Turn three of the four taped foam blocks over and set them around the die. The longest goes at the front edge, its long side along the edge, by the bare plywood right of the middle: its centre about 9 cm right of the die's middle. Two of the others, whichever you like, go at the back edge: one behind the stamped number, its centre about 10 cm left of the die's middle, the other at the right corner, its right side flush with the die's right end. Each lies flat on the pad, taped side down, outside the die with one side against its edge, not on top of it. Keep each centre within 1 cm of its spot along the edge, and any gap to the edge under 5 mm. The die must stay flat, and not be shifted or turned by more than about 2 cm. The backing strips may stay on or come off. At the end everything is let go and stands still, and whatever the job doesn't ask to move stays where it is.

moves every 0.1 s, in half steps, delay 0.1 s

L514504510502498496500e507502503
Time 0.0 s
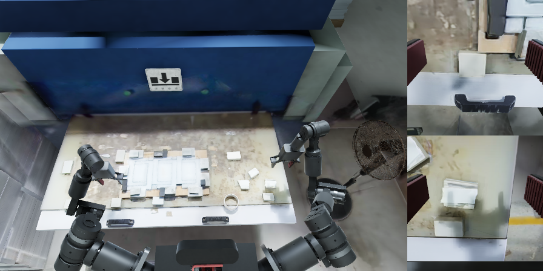C558 R608809386498600502600502503086e635777340 L382809364499600501600501503087e359781324

L555508538504496485500e527508511
L607516573504492471500e556516522
L657516604506488459500e586520531
L692512624508486454500e606520532
L718506633508486451500e622516531
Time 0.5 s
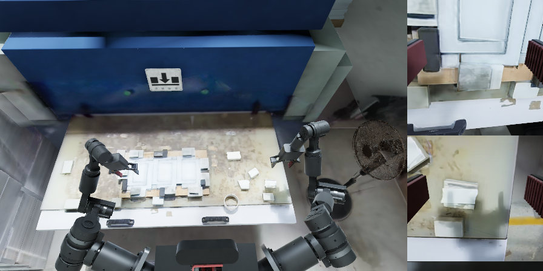C558 R608809386498600502600502503086e635777340 L414813385527596507596472511087e374784328

L730502627506488452500e632510527
L736496614506490455500e634502520
L730492594505492461500e630494514
L716492569503496469500e621486508
L683496546502498477500e600482502
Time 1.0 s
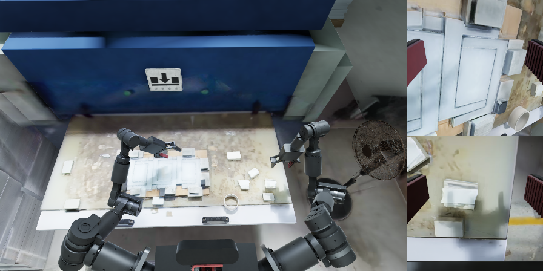C558 R608809386498600502600502503086e635777340 L472812413560579517577438516087e404786333

L640496526502500484500e577484499
L583498512502502492500e545488499
L533500502e517494500
L506498501
hold
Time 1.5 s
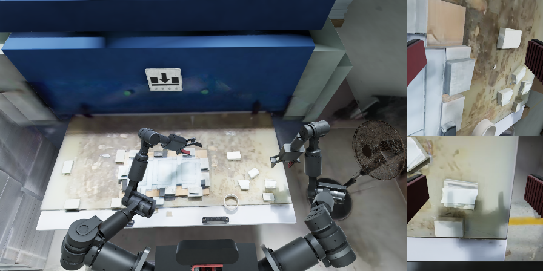C558 R608809386498600502600502503086e635777340 L493812416566573517572432515087e417783333

L497498502
L497498502
L496498501
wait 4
R495500503500496500500e498500501
R479502512499488503500e493496507
R457506522499476506500e485492513
R436508531498466508500e477488520
R418510536498458511500e471484525
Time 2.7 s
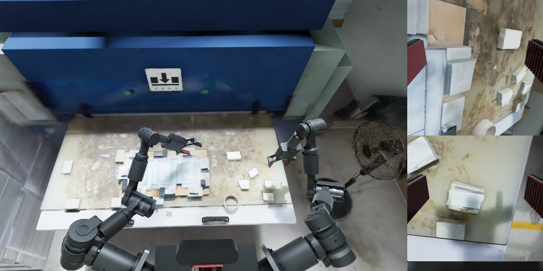C558 R600810390494600501598506519086e632775342 L493812417566573517572432515087e417783333

R401512540499448513500e466480528
R391514539500442514500e462474530
R383516538501440512500e459468532
R382518536502440511500e456464535
R383520533504438509500e456460535
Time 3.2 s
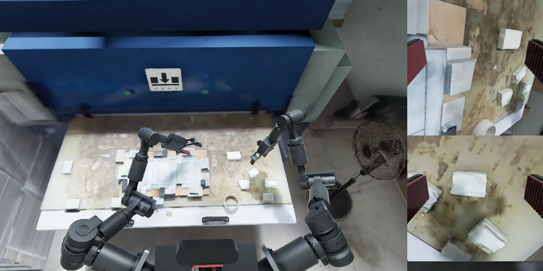C558 R572814401484599495573515567086e623768350 L493812417566573517572432515087e417783333

R390524531506440508500e457456534
R401526528506442506500e458452531
R416526530507446503500e460450530
R430526533510448500500e460448527
R445524537511454498500e465450523
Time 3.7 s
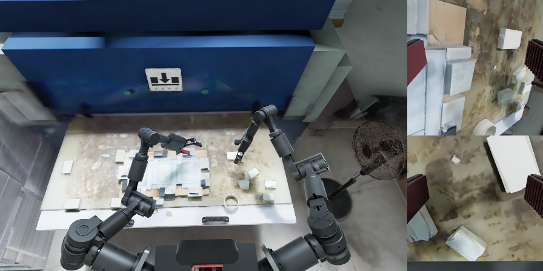C558 R548821409483598493526512596086e613757358 L493812417566573517572432515087e417783333

R462524537511460495500e467452520
R474518540512466497500e474456515
R484514537511472495500e480462513
R494510533508478494500e482466510
R496506527508484497500e487476506
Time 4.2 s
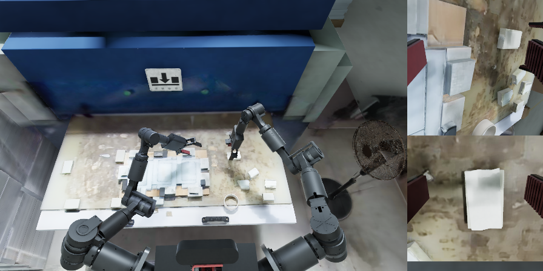C558 R542826417488599497498502600086e606748361 L493812417566573517572432515087e417783333

R500502517504492499500e495488503
R502500506e497494502
hold
hold
hold
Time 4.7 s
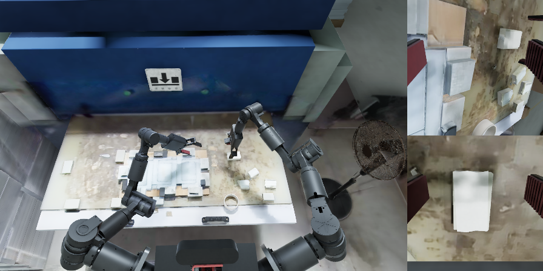C558 R542827420489599499492500600086e605746362 L493812417566573517572432515087e417783333

hold
R503526498500502500500e502512496
R513574494500506500500e511536488
R518586490499506498500e514542485
R512548492e506522491
R503512498
hold
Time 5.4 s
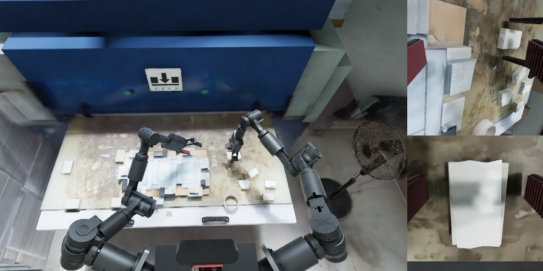C558 R545839419490600499494500600086e607751360 L493812417566573517572432515087e417783333

hold
hold
R500500500500502500460
R500500500500502500460
R500500500500500500464
R500500500500500500483
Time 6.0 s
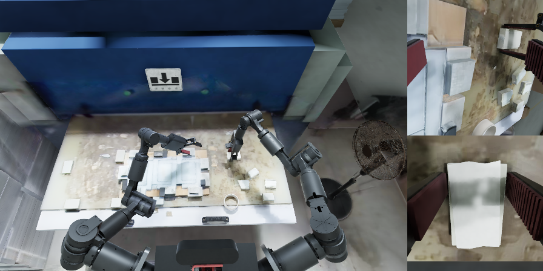C558 R544839419490599499495500600047e607751360 L493812417566573517572432515087e417783333

R500500500500500500494
R500500500500500500494
R500500500500500500494
R500500500500500500504
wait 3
R500490500501498502500 L501494502499500498500
R500478500502498503500 L503486501498500497500
R501466497507492510500 L506476498495500489500
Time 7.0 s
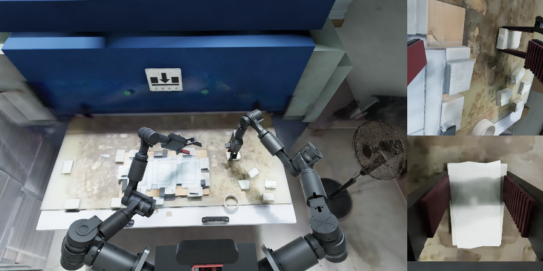C558 R544837419488599500494499600046e611751360 L493810417566573517571431515087e417783333

R501456494508488516500 L512470497495500482500e471502507
R506446491510484522500 L523464494493500476500e468506502
R507438488513480527500 L528464491491500472500
R512434482515478526500 L543460488490500471500
R513432479515478526500 L550458485490500471500
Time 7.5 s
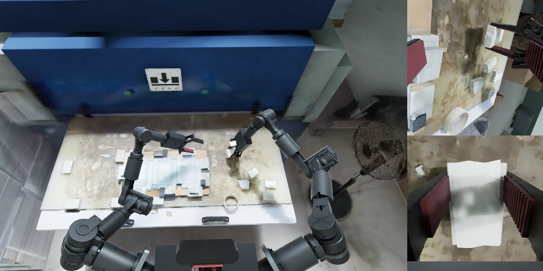C558 R543822416468594507479486597046e629751356 L499800415581558512555419521087e414784334

R513432477513480527500 L556458484490500471500e496508491
R514434474513482527500 L560458481490502471500e493510490
R514434474515480526500 L557462481490502471500
R517436472513480527500 L559460480490500471500
R516434470513480527500 L560460479490500471500
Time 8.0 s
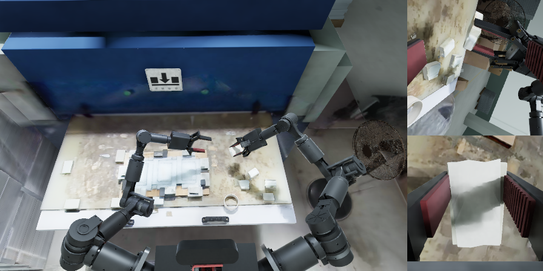C558 R545804409443581509466466588046e651751346 L514789411594534507531409528087e416786331

R518434469513480527500 L562458477489502469500e503512483
R518434469512480525500 L560458479489502469500e497512485
R518432469512482528500 L558462478490500471500
R516430470512482528500 L559458477490500471500
R516432467512480528500 L563456475490502471500
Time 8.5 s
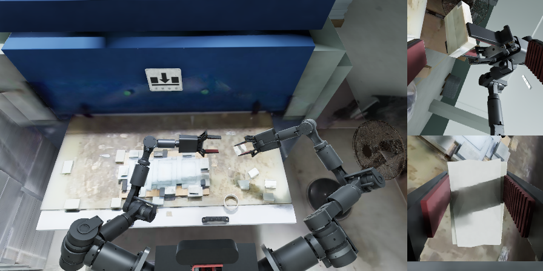C558 R548787402424565506462448576046e664752337 L528779406599510505508407536087e419788326

R515432468512480528500 L562458477489502469500e510506486
R511432471511480527500 L560458479489500469500e505504489
R508434476513480527500 L555466482488500472500
R501438480512480528500 L553466486488502472500
R497448485511482527500 L547470490489502473500
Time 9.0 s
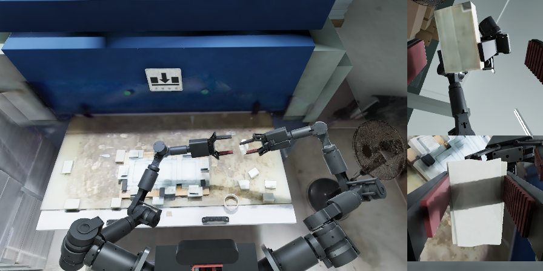C558 R551768394409542496463428559046e664759332 L544768401598481504481412544087e425789323

R493454490510482525500 L540472495490500475500e513488508
R491464494507486517500 L531478496492500481500e506488513
R490470500505492511500 L523486499494502487500
R496484501502496506500 L513492501496502493500
R498494501 L504496502
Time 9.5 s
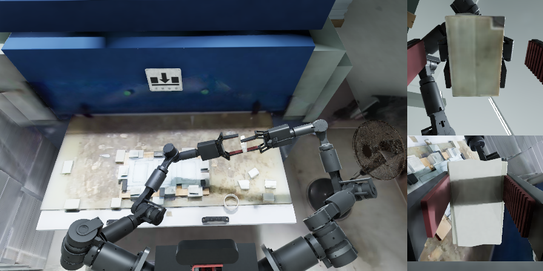C558 R550759393405530488469419550046e659763334 L552763400594467505469419550087e429786324

hold
hold
hold
L500500500500500500460
L500500500500500500460
L500500500500498500462
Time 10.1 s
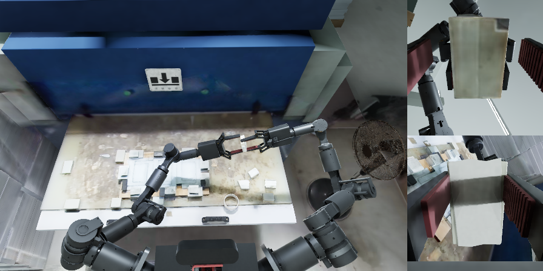C558 R549759393405529488469419550046e659763334 L552763400594467505469419550058e429786324

L502500499500500500482
L500500500500500500493
L500500500500500500493
L500500500500500500493
hold
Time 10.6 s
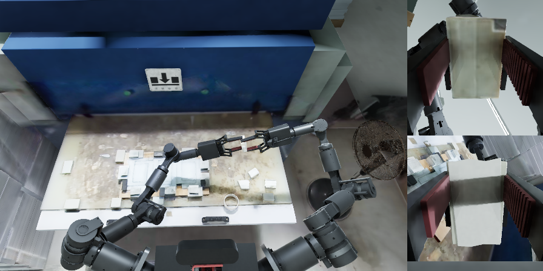C558 R550759393405529488469419550046e659763334 L552763400594467505469419550047e429786324

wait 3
R502500499500500500540
R502500499500500500540
R507498500500500500530
R512496499500500500512
R523488499497506492500 L491490497508504504490e469492526
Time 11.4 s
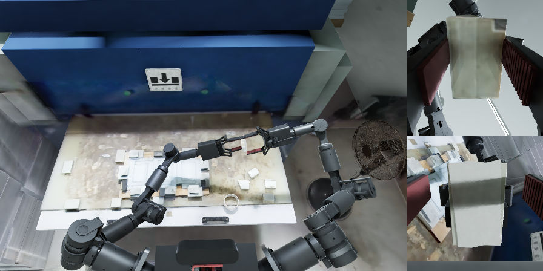C558 R550759392405529488469419550084e661762334 L552763400594467505469419550047e428785326

R534482496494512484500 L478482493516510509490e458482545
R534478486493516476500 L468482492523516516504
R533480480491520472500 L466480489528518517500
R526484478494518473500 L468478488527518515500
R519488478495516475500 L472478490523516513500
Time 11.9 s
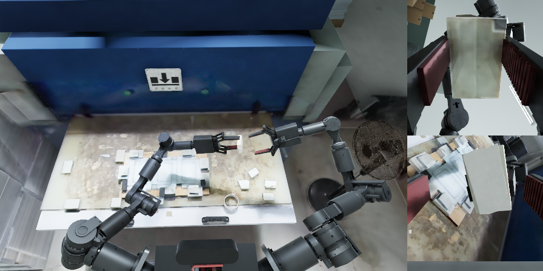C558 R558754390410544497463430561084e668754331 L546758397597477489483409538047e422780335

R510492486498508487500 L486488493513508508500
R504498495 L496496501
L500500500500500500490
hold
L500502500500500500504
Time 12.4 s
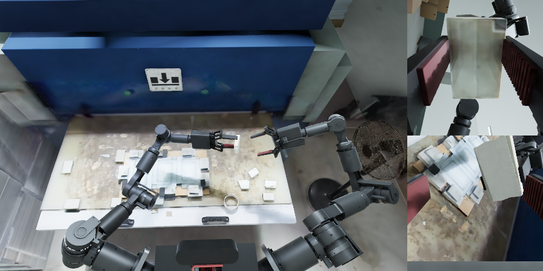C558 R559752387414552501461434565084e672750330 L543756396597483482489406532047e419775341

hold
L500502493504502502490e499502498
L497512471517506508490e494502499
L491528441533514516504e487502502
L483550415546520525500e482500502
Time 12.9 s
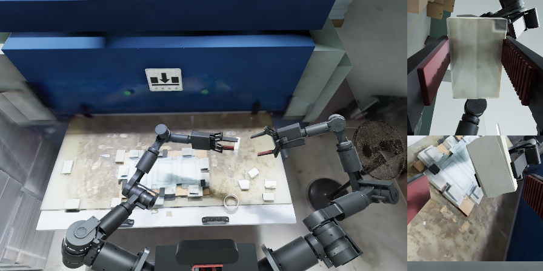C558 R559752387414552501461434565084e672750330 L543759389596491475496402520046e418775341

L473574395557528531500e478502503
L459598385566534537500e476500504
L438622387571538544500e472500505
L415642391574544549500e471500503
L390650405574548552500e471500503
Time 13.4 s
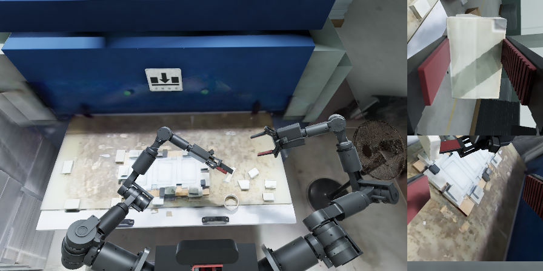C558 R559752387414552501461434565084e672750330 L530786360578545457526414457046e412775342

L370646426572550553500e472500502
L360632447567548553500e474500501
L356614465562546550500e474502501
L357590478556546547500e474502498
L368568490548540542500e480500499
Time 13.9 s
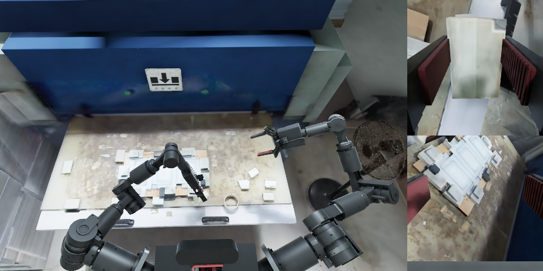C558 R559752387414552501461434565084e672750330 L494818346528593476523470407046e406775342

L385546498542536537500e482502498
L406530501533528528500e484502498
L433516501523520520500e489502498
L461508502513512513500e494500499
L486504500505506504500e497500499
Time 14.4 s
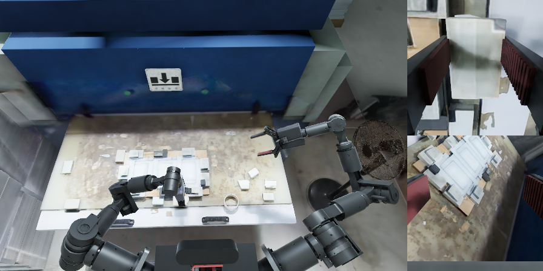C558 R559752387414552501461434565084e672750330 L473825346503600499504499400046e403775342

hold
hold
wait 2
R498506501499500498500e498500501
R496528501491504494500e492504506
R492556498479508487500e485512510
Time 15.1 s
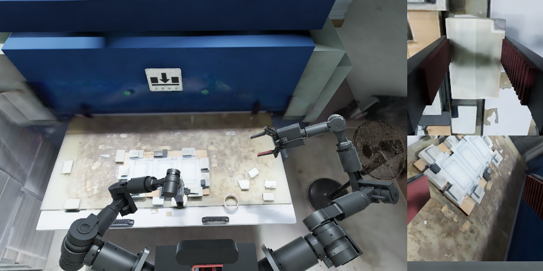C558 R559755388416553501461437567084e671750331 L472826346502600500503500400046e402775342

R487582495472510483500e477516516
R482602488467512476500e470520520
R478620478463514470500e462522526
R477628472462516465500e455522530
R477630462464516461500e449520535
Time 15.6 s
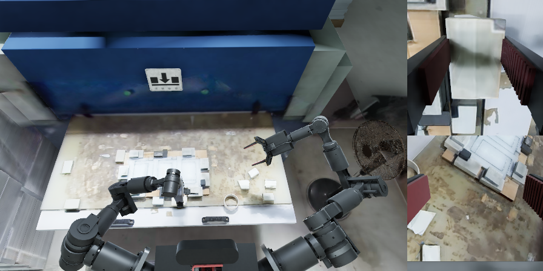C558 R555783384430571492461472588084e662754337 L472826346502600500503500400046e402775342

R480628456470516455500e442514539
R486620454475518449500e437508543
R493610457481518447500e434500545
R503596464490516446500e433494543
R512580475499516448500e434490542
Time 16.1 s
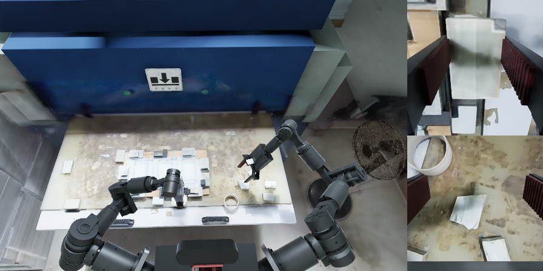C558 R554815373466593483476509597084e648756346 L472826346502600500503500400046e402775342

R518562488508516451500e438484537
R523546499514514457500e445482532
R523530509517510464500e451480528
R519518514517508472500e460480522
R516510513514508478500e470484516
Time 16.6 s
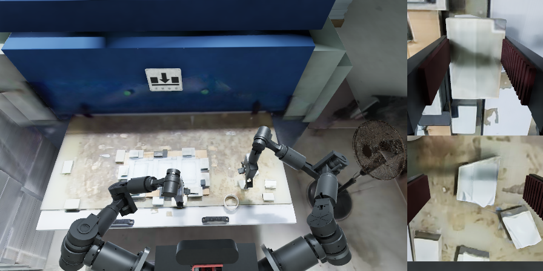C558 R560826373501600496493504600084e635753354 L472826346502600500503500400046e402775342

R509504510509504489500e482490510
R503500505e495496503
hold
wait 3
R502526496500504500500e501512494
R509574489500510500500e511534481
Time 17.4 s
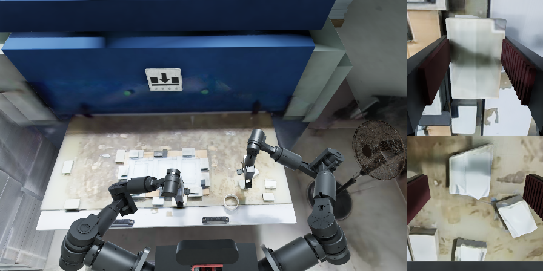C558 R561828374505600501496500600084e632752355 L472826346502600500503500400046e402775342

R512584485499510498500e513538477
R508548487e505520487
R502512496
hold
hold
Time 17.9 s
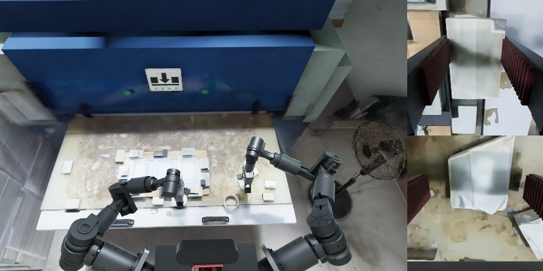C558 R563839371507600499500501600084e634756352 L472826346502600500503500400046e401776341

hold
L501522502e496506493
L502564503e480520482
L498574501e478524478
L494542499e488512489
L497510499
hold
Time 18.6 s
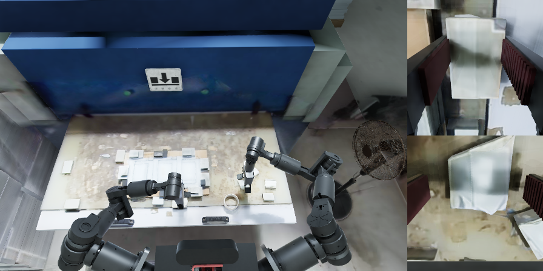C558 R563839371507600499500501600084e634756352 L472837347502600500503500400046e398779338

hold
hold
R500500500500500500460 L500500500500500500514
R500500500500500500460 L500500500500500500512
R500500500500500500467 L500500500500500500509
R500500500500500500487
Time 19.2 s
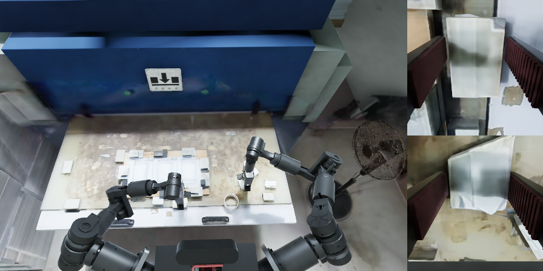C558 R563839372506600499500501600049e634756352 L472837347502600500503500400056e398779339

R500500500500500500494
R500500500500500500494
R500500500500500500494
R500500500500500500504 L500498500513500501500
L501494502526500502500
L499492503532502500500
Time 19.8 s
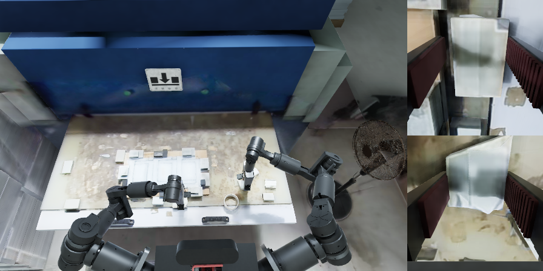C558 R563839372506600499500501600049e634756352 L472836348502600509504509400056e399779338

L499492503534502501500
L499496503520502501500
L499500506
L502500506e503508491
L500500507e503510491
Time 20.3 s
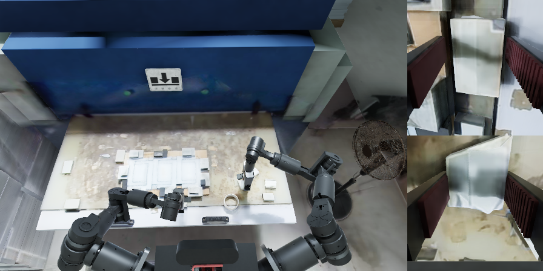C558 R563839372506600499500501600049e634756352 L472835349502597524502524403056e400780337

L499500506
L499500506
L499500506
L501500504
L501500504
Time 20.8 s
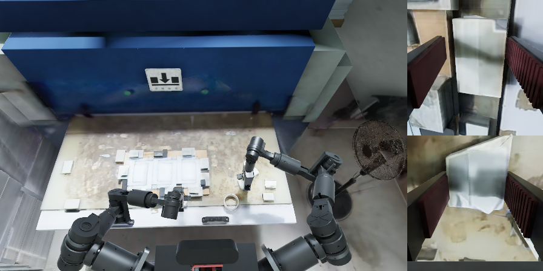C558 R563839372506600499500501600049e634756352 L472835350502597524502524403056e400781336

Re505490504 L499500506e503508491
Re505488504 L499500506e505510489
hold
L499500503
L501500504
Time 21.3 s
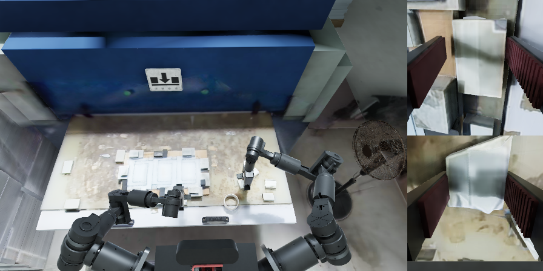C558 R562839372506600500500500600049e634755353 L472835351502597524502524403056e400782335

L501500504
L499500506
hold
Le504506492
Le504506492
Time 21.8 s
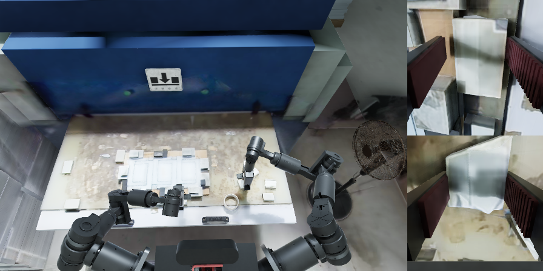C558 R562839372506600500500500600048e634755353 L472835352502597523502523403057e400782335

hold
hold
hold
R500490500501502502500 L500490500499498498528
R500480500 L500480500496496498528
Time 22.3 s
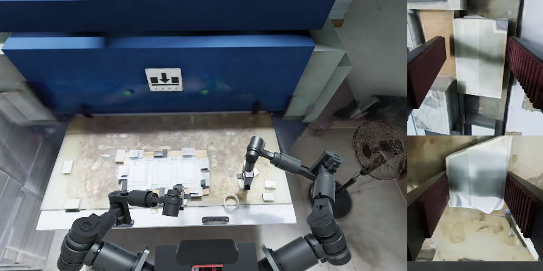C558 R563839372506600500501500600048e635754353 L472834352502597524503524403064e400782335

R497468502500504510500 L504468502491490494521
R493460504497506517500 L506460506486486490505
R486454512497508521500 L509458513479480487500
R482454512497510524500 L512456518476476485500
R475456517497510524500 L517456525474476483500
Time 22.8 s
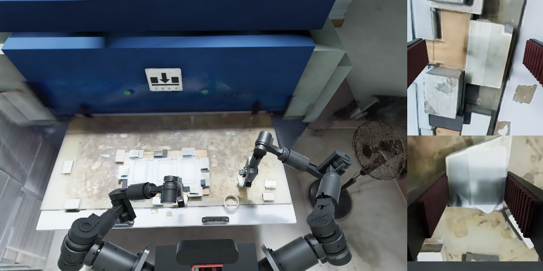C558 R560829373493600498506503600048e641751352 L473826354507599512517511402084e402781337

R472458519497510524500 L520458530474474483500
R468464521498510526500e535482488 L521464534474474483500
R467470522496510527500e533486488 L519470535474476483500
R467472522495510525500 L520470537476476482500
R465470523497512524500 L520470537474474483500
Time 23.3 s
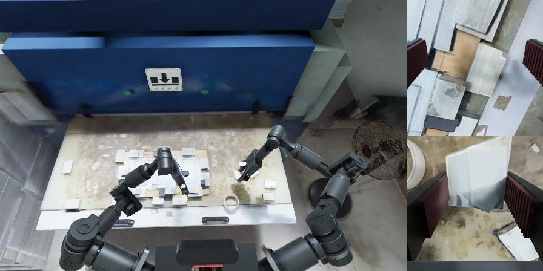C558 R550819378467594496514509599049e651747348 L479816363523597490539482410084e403776341

R464470522498512526500 L521470539473474482500
R464472522496510527500 L520472540474474483500
R467472522495510525500 L520470540474474483500
R465470523495512525500 L520468540474476483500
R464468522496510527500 L518468541474476483500
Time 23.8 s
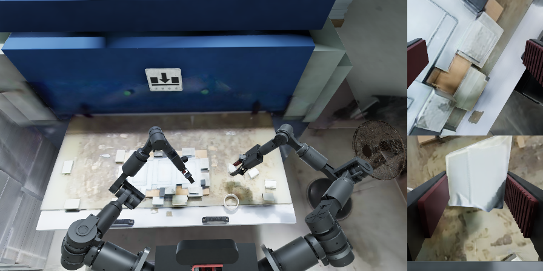C558 R540811384446584498521516596049e655750344 L484808373541588475554455429084e404772345

R464470522497510524500 L517470544474474483500
R465470523497510524500 L517468544474474483500
R465468523496510527500 L516466545474474483500
R467468522495512525500 L517466547476476482500
R465468523495510525500 L517466547476476482500
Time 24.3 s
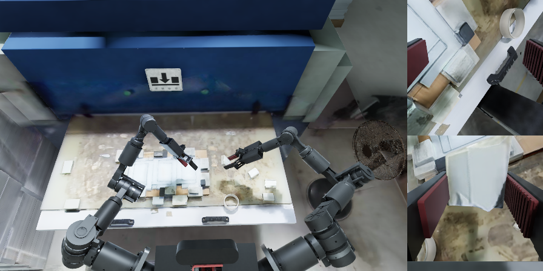C558 R532803390430571501525524594049e657755340 L488801384558575469559435453084e403768349

R464466525496510527500 L515466548473474482500
R464466522496510527500 L515466548474476483500
R464466522496510527500 L515466548474476483500
R464466525495512525500 L518464548474474483500
R465468523495510525500 L517466547474474483500
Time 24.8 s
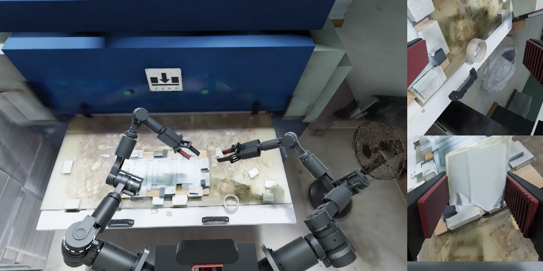C558 R521793397414551507527534590049e654765336 L493792397577556469555417488084e402764352

R464468522496510527500 L516468545476476482500
R464468522496510527500 L518470541476476482500
R463470520496510527500 L520470540474474483500
R463470520495510525500 L521472534474476483500
R462470519495510525500 L523472530476476482500
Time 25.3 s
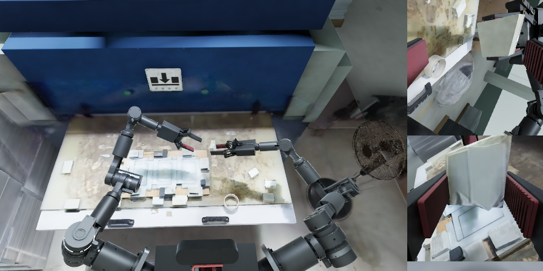C558 R513785402406532513526542587049e649775331 L497784408589538477542411516084e400764352

R463470517496510527500 L523474523476476482500
R467474515496510527500 L523478513476476482500
R470478513495510525500 L522482507477478484500
R472480509496510522500 L522486500481480486500
R480484506497506517500 L518488498486486490500
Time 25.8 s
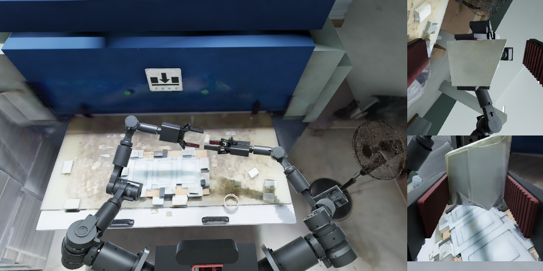C558 R504778407403509522523551583049e638787324 L503777413598519493520414546084e400775344

R485488503498504511500 L514492495490490492500
R491494501 L509496496495496496500
R497498499 L503502498
hold
hold
